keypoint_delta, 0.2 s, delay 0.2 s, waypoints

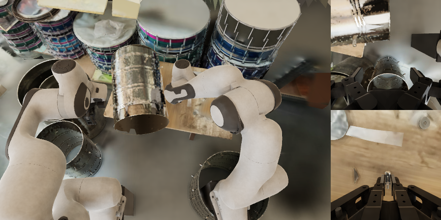R 84 1067 636, 0 100 1, 4 1 -100, 10. L -299 807 408, 0 100 2, 5 2 -100, 85. Camera 1123, 1 88 47, 100 -1 0

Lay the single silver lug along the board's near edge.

R505489489502501488502500508
